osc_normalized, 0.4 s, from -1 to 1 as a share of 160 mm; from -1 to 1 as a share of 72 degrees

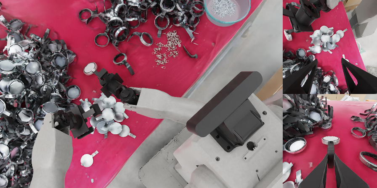R 596 62 45, 86 8 -50, 10 -100 1, 17. L 450 236 184, -10 -32 -94, -96 28 0, 67. Camera 157 208 1398, 18 -16 -97, -68 -73 -1

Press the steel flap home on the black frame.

[-0.004, 0.007, -0.002, 0.000, 0.000, 0.000, 1.00, -0.001, 0.001, 0.000, 0.000, 0.000, 0.000, -0.50]
